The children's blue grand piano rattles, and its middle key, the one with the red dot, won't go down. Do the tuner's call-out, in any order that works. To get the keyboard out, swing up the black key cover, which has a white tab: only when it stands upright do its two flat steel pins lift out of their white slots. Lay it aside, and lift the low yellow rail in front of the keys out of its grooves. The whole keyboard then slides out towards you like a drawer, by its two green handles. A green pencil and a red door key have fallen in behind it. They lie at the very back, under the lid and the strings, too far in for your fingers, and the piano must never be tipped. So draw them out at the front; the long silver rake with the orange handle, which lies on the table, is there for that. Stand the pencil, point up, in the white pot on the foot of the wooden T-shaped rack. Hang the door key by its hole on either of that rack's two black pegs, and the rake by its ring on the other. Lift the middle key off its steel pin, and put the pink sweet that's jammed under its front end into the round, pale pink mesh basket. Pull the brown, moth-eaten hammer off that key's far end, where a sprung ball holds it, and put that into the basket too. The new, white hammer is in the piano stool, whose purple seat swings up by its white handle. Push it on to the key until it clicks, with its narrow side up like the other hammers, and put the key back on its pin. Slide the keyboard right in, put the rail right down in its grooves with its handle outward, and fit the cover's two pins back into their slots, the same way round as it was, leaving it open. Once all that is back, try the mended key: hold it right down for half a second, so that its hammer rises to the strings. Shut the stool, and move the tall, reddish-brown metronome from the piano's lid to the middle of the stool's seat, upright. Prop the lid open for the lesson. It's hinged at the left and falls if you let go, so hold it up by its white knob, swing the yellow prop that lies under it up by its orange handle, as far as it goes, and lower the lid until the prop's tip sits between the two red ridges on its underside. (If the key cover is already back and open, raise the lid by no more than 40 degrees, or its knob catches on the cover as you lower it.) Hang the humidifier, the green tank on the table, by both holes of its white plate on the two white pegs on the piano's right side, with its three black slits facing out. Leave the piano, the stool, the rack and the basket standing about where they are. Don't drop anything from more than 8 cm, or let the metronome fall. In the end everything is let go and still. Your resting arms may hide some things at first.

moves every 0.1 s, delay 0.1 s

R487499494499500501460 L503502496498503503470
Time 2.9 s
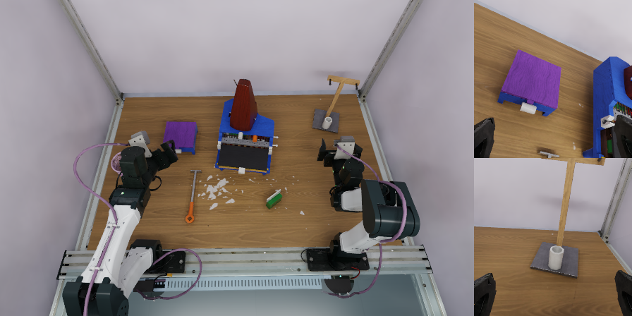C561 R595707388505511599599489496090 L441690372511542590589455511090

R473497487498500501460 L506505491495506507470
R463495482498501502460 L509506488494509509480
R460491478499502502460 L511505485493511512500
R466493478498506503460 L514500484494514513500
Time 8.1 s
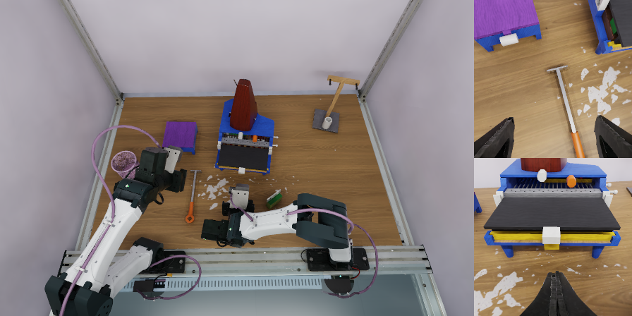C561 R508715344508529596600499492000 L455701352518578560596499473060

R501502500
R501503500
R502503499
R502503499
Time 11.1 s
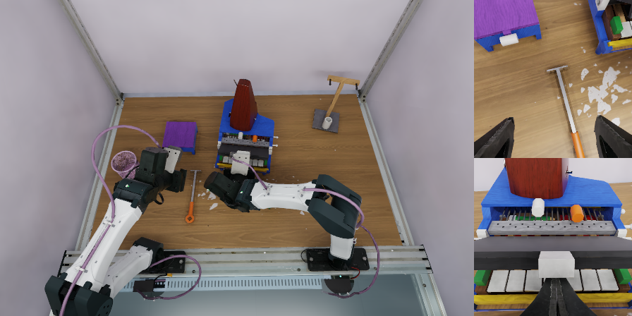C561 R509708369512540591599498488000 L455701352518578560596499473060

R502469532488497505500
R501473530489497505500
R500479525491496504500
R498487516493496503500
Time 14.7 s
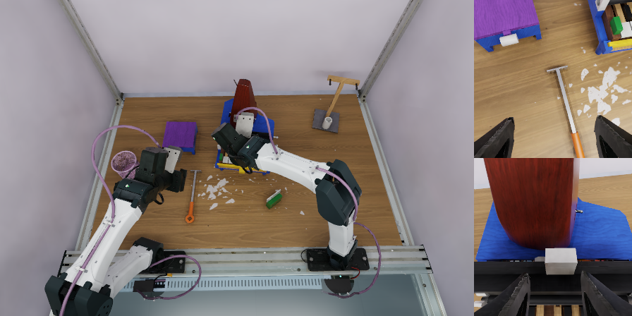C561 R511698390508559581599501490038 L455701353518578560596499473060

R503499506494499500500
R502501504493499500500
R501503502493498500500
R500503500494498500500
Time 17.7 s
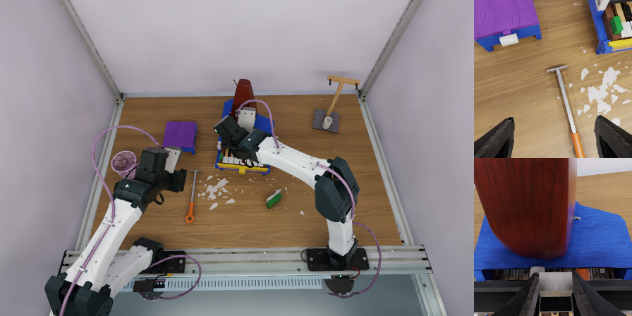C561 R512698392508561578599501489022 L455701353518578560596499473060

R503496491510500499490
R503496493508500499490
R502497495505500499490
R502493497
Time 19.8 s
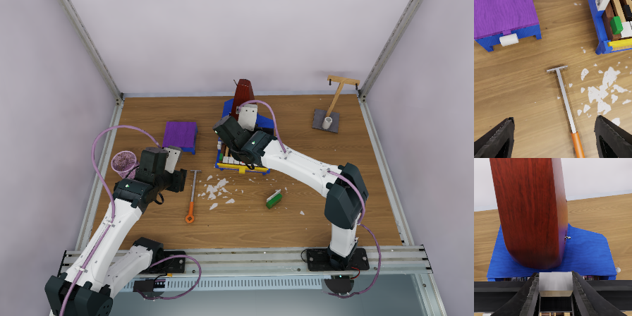C561 R513686389509552585599501489022 L455701353518578560596499473060

R499505501
R499505501
R499504501
R499505501
R499504501
R499504501
R499504501
R498502486
R497500471499500499490
R496498457
R500497461499501499490
R519496464493503501490
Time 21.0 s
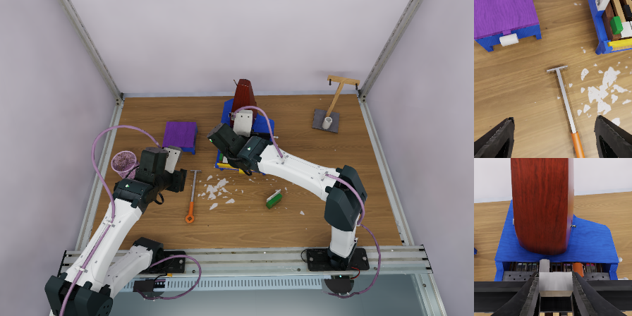C561 R509686382507553584600498493022 L455701353518578560596499473060

R536496468487505503490
R540498472485506503490
R542502469480504505490
R543508468476504506490
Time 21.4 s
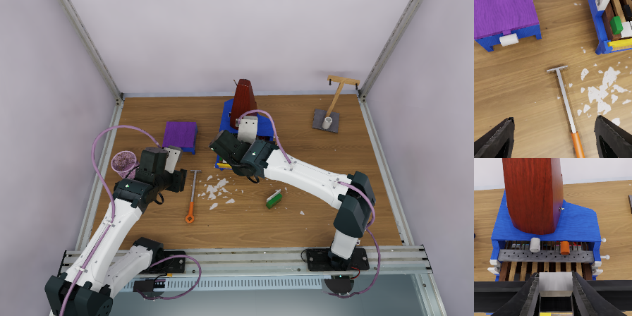C561 R513684374508558581600498492022 L455701353518578560596499473060

R537512472478503505490
R538514470476503506490
R539517467474502506490
R533519470476502505490
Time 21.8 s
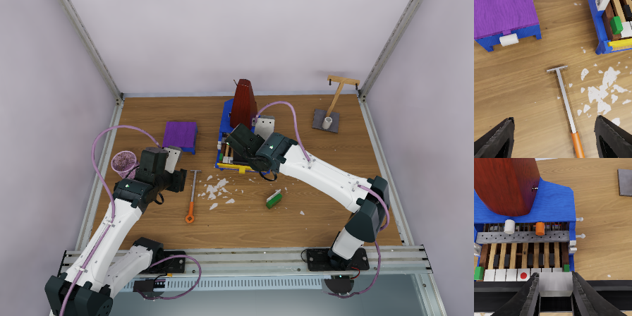C561 R525683368508572569599500488022 L455701353518578560596499473060

R536523469474501505490
R537525468472501506490
R532525471475501505490
R533526470474500505490
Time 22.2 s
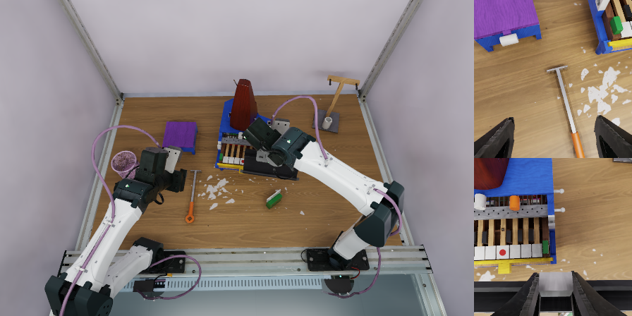C561 R536687363506585553599502485022 L455701353518578560596499473060

R533527469473499506490
R527526471475498505490
R530528471474498505490
R530528471473498506490
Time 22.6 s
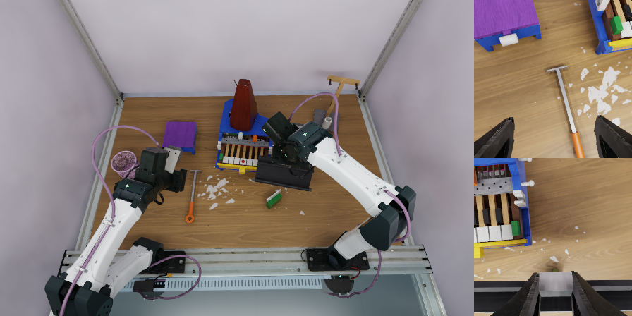C561 R545691360505592538598502482022 L455701353518578560596499473060

R525527471475497506490
R528528472474498507490
R527530471473498508490
R523528472475497508490
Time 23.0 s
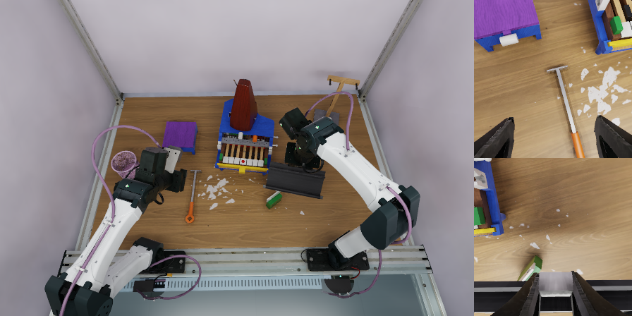C561 R556698357503598518598501479022 L455701353518578560596499473060

R524531473474498508490
R523534473473497508490
R520535474473498508490
R522539475471498508490
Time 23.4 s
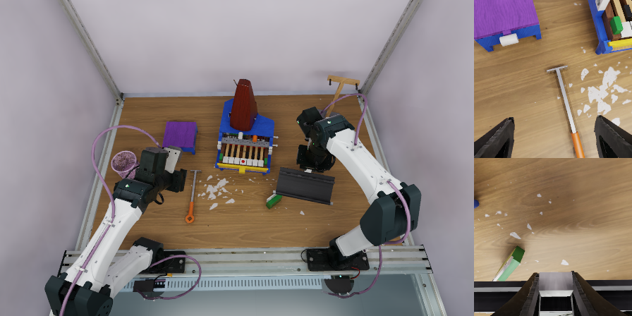C561 R565705354499600502598501479022 L455701353518578560596499473060

R522540476471499509490
R521538476472499510490
R521539476472499510490
R521538476472499510490
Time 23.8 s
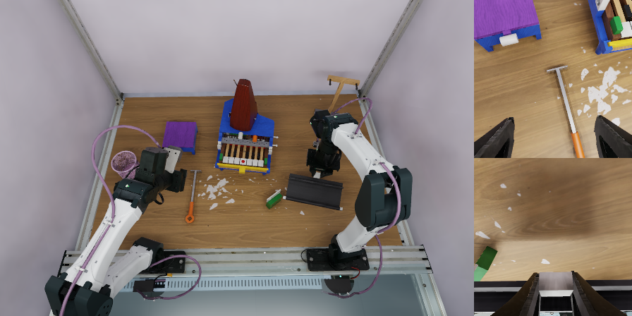C561 R575715354497598483597499478022 L455701353518578560596499473060

R520537477473500510490
R517539476474500510490
R512536477477501510490
R507531479480501510490
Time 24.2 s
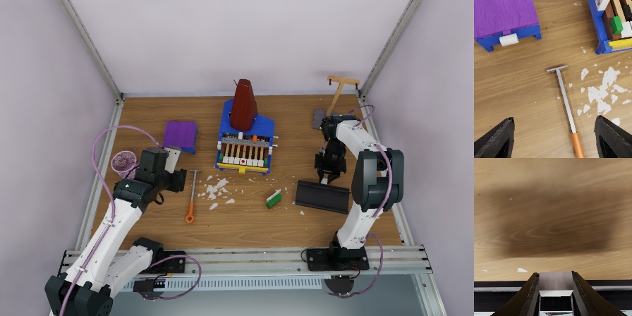C561 R584727353494593464598498478022 L455701353518578560596499473060

R502522480484501509490
R497519481488502507490
R494515482491502506490
R493515482491503506490
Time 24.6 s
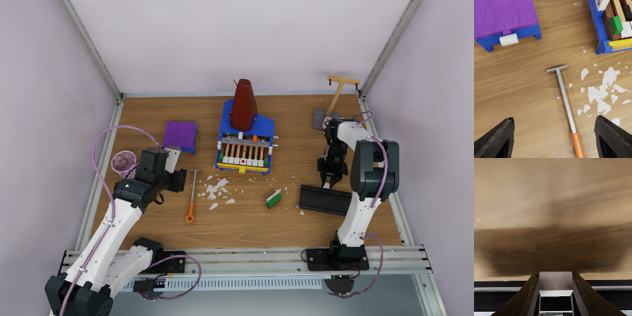C561 R588735352492590457598498479022 L455701353518578560596499473060

R492515480490503506490
R492515480490503506490
R492511479490504506490
R492509479491504506490
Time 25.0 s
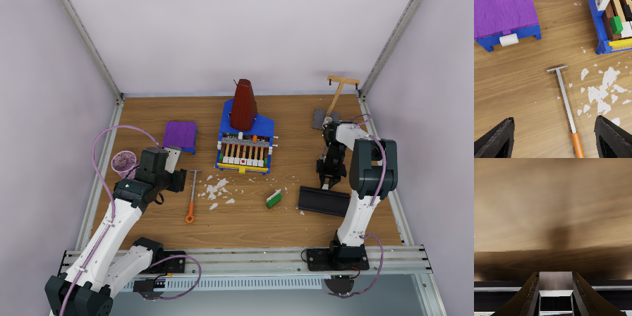C561 R588738353492590457598499480022 L455701353518578560596499473060

R492509479491504506490
R491511479490504506490
R492509479490504506490
R492507479490504506490
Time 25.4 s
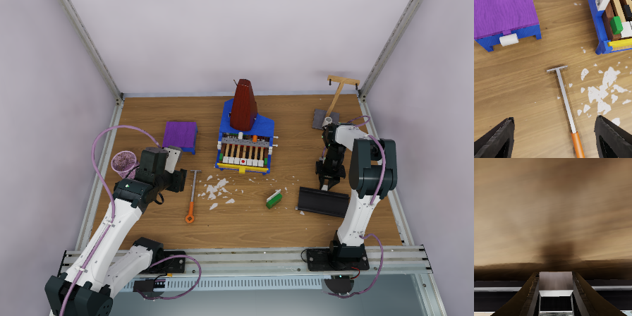C561 R588741353492590458598499480022 L455701353518578560596499473060

R492505479490504505490
R492505479490504505490
R492505479490504505490
R492505479490504505490
R493504481491504505490
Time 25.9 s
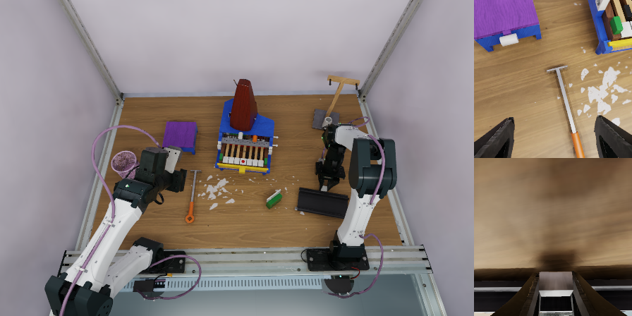C561 R587742352490589456598500479022 L455701353518578560596499473060

R496500487494503503490
R497497492496502502490
R498498494497501501490
R499498495
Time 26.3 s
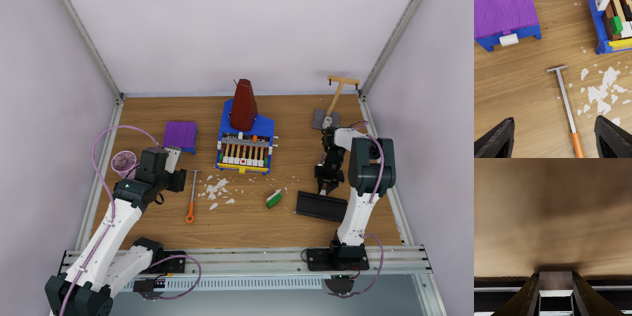C561 R586743349488587452598502478022 L455701353518578560596499473060

R499498496
R500498498
R500498499
hold
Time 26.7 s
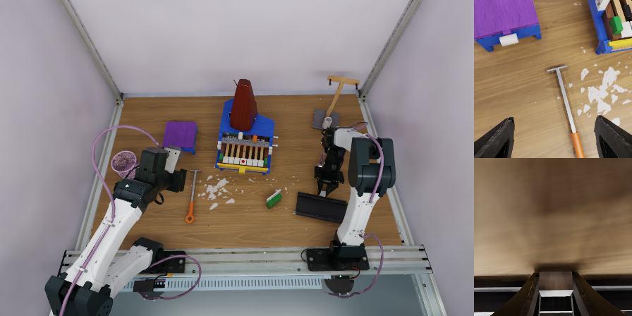C561 R585743348487586450597502478022 L455701353518578560596499473060

hold
hold
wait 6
R500499502501500500531
R501499502501500500531
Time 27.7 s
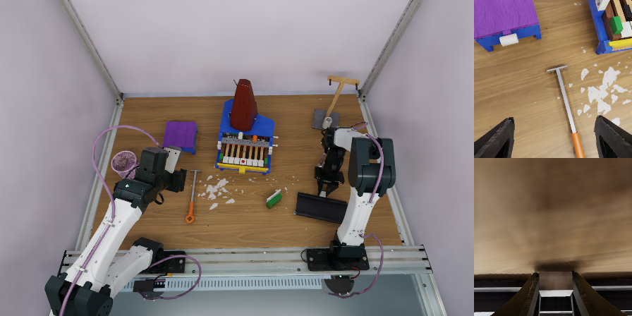C561 R585743347487585449597502477022 L455701353518578560596499473060

R500499502501500500529
R500500503
R500500503
R500500504
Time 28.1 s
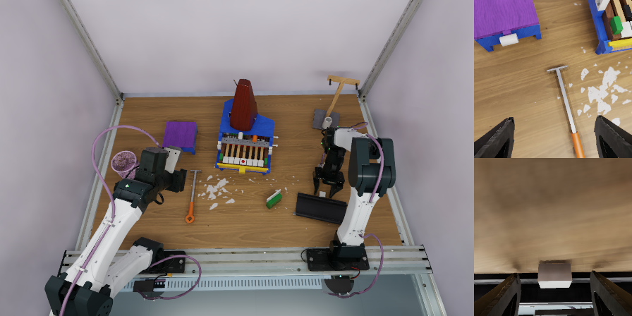C561 R585742347487585449597502477052 L455701353518578560596499473060

R500500503
R500500503
R500501503
R500501503
R500500503
R500500503
R500500503
R500500502
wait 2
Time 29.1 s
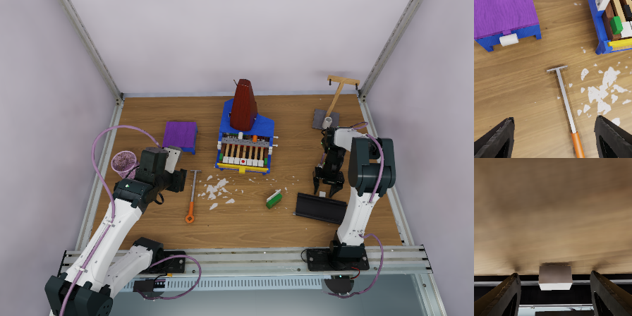C561 R585743347487585449597502477052 L455701353518578560596499473060

hold
hold
R502489506
R503479511
R504470515
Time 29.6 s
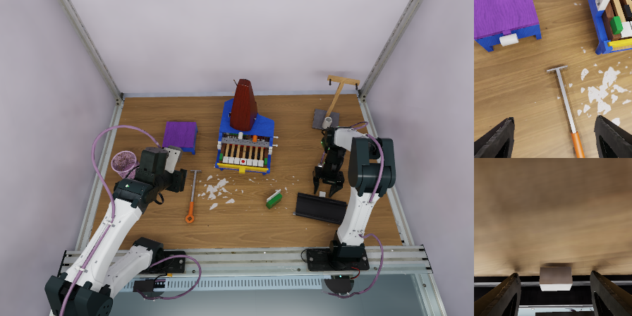C561 R586742349487586451597502477052 L455701353518578560596499473060

R505465513
R495466493502495501534
R486469477507491503534
R477471464512487504523
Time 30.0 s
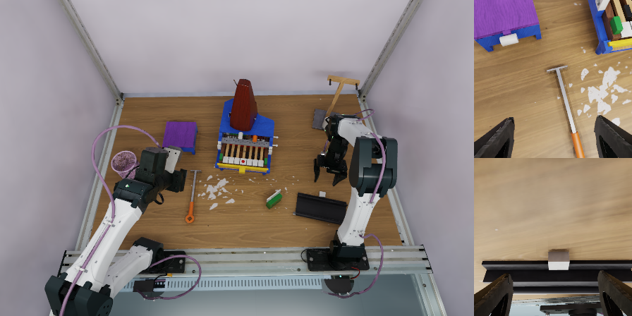C561 R586734355487589456597503477074 L455701353518578560596499473060

R472473465517484505500
R470480474521483505500
R471487478521483505500
R472492481520483505500
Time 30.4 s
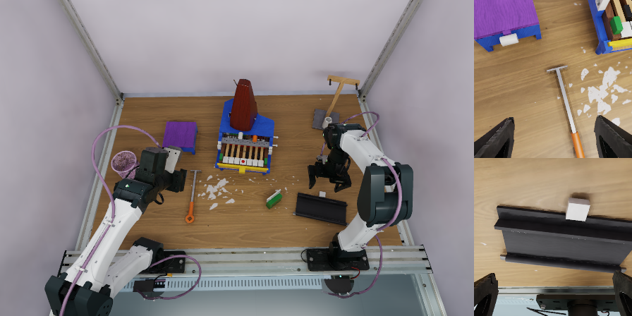C561 R579723344488595472599510490086 L455701353518578560596499473060

R471495484521483505500
R471498487521483505500
R471501490521484505500
R471504493522485505500
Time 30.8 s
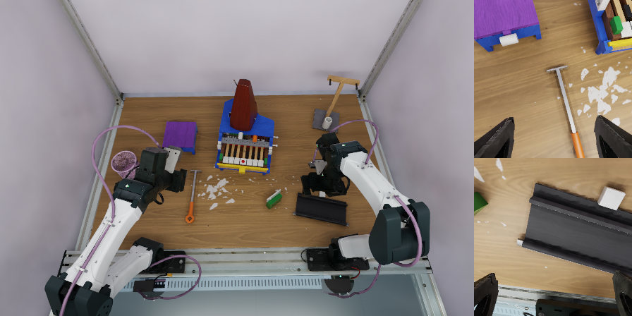C561 R571719337486599491599514509086 L455701353518578560596499473060

R471506496522485505500
R471509499522486505500
R471509502523487505500
R471513506524488505500
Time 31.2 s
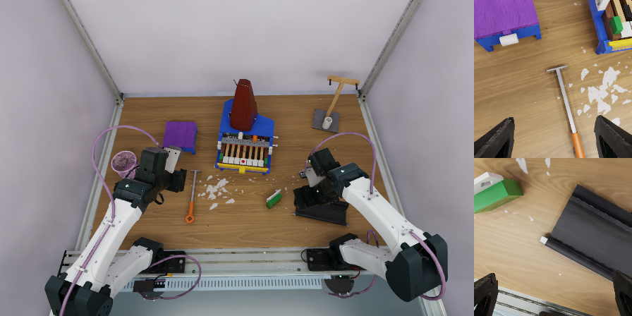C561 R563719332480598509594517529086 L455701353518578560596499473060

R472515509525489504500
R472517514526489504500
R471518517527490504500
R478512519521494503500
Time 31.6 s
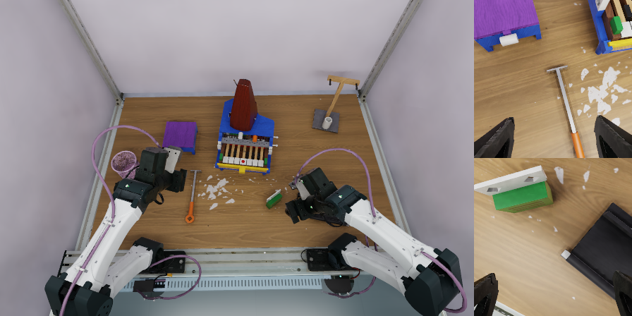C561 R556723329473594522588515544086 L455701353518578560596499473060

R479510520520495504500
R480506522519496504500
R480509518519495504500
R484507515516496503500
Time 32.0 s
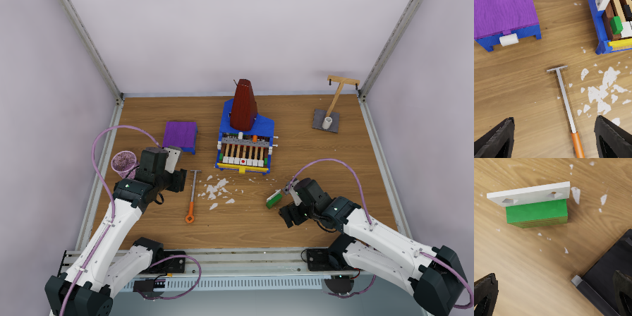C561 R550728331467588535583510555086 L455701353518578560596499473060

R486503516515497503500
R487501516514498503500
R487503513513497502500
R488505511512496502500
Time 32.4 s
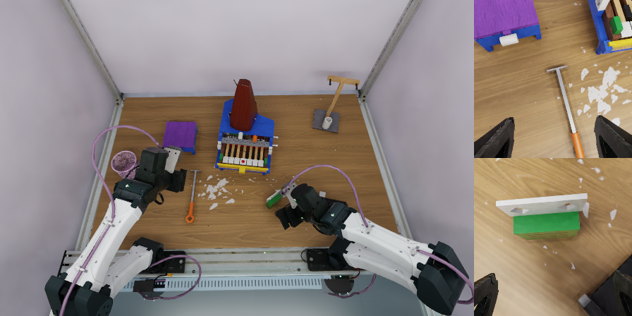C561 R546731332463583541581507558086 L455701353518578560596499473060

R489505511512496501500
R489506511512496501500
R491504510510497500500
R493502509509498500500
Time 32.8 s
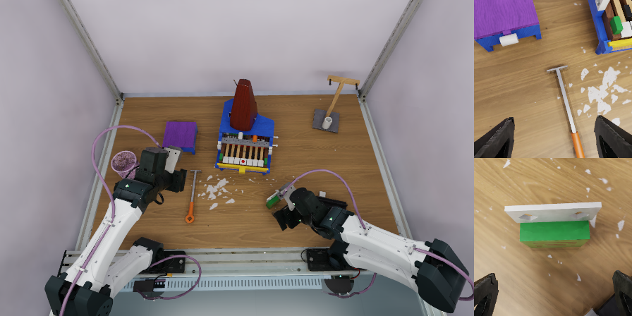C561 R544732333460580545579506561086 L455701353518578560596499473060

R495499509507499500500
R497500507506499499500
R498502506505499499500
R498502506505499498500
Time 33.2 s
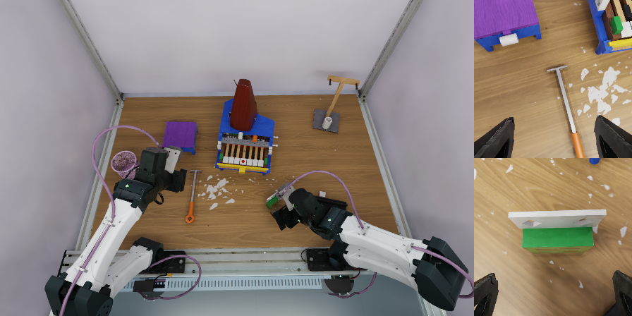C561 R543732334458578547578505562086 L455701353518578560596499473060

R498502505504499499500
R498500504504499499500
R498498503
R499499502
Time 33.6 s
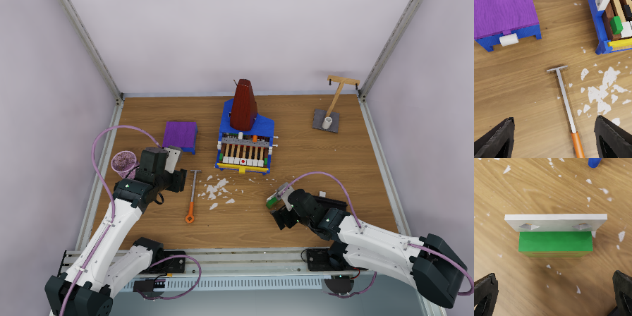C561 R543733335459577549578501563086 L455701353518578560596499473060

R499498501
hold
hold
hold
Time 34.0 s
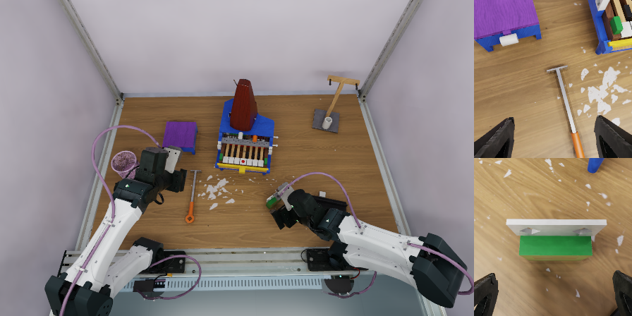C561 R542733335459576550578500563086 L455701353518578560596499473060

R497506504
R494510508499501500500
R492513511
R493512511
R493506511501501503500
R492501511503501504500
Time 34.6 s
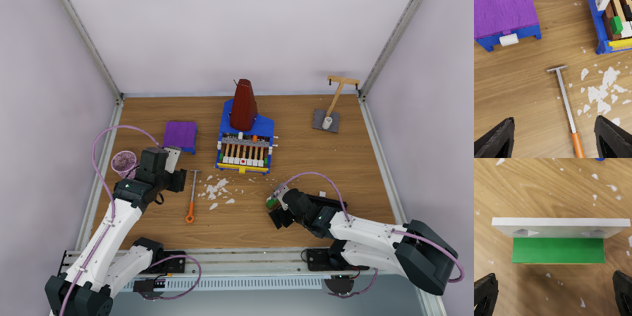C561 R541738337461579548578499563086 L455701353518578560596499473060

R492502509502501504500
R494505507
R495505507
R495505507
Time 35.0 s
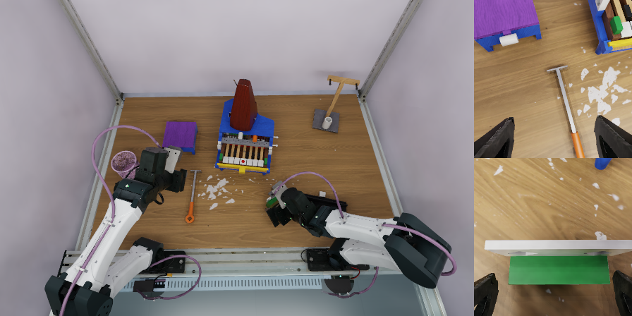C561 R539739339460577550578500563086 L455701353518578560596499473060

R496503505
R498501504
R499499503
hold
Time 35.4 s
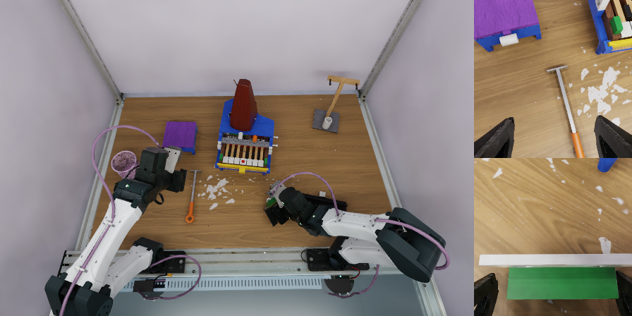C561 R538740340460577550578500562086 L455701353518578560596499473060

hold
hold
hold
hold
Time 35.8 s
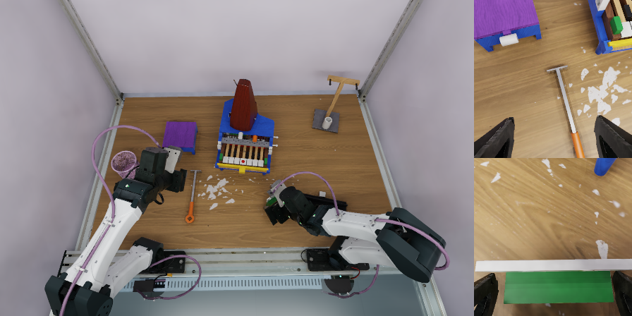C561 R538739341460576551579500562086 L455701353518578560596499473060

R499502498
R499502498499499500460
R500501499499499500460
R500500499500499500460
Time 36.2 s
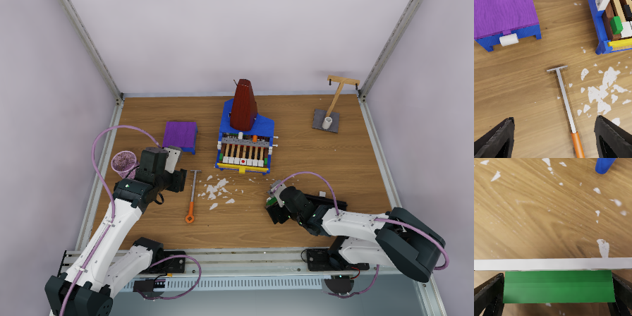C561 R538740341459576550578501562065 L455701353518578560596499473060

R500500500500500500460
R500500500500500500460
R500500500500500500460
hold
